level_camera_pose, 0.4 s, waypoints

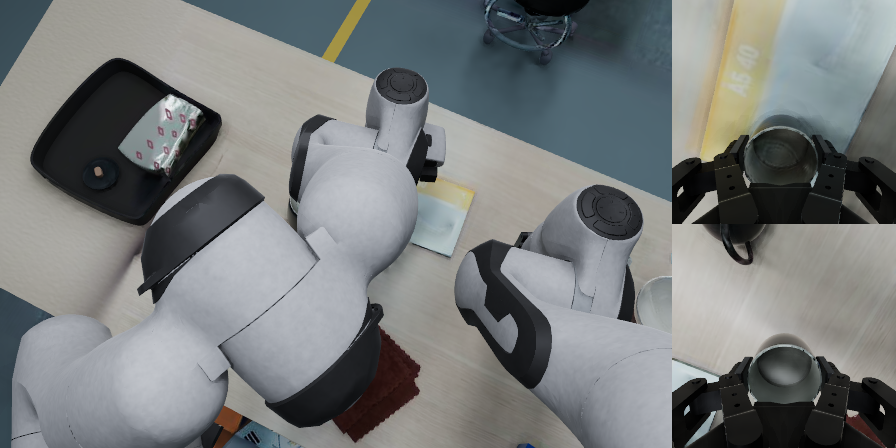R 286 891 234, 0 100 0, 1 0 -100, 55. L 86 988 457, -1 100 0, -8 0 -100, 55. Camera 1024, 0 93 36, 100 0 0
R572723308500600500501500400055 L521747364499600500492500400055

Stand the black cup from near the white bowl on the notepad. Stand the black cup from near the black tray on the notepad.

R572723308500600500501500400015 L522747364500600500492500400015
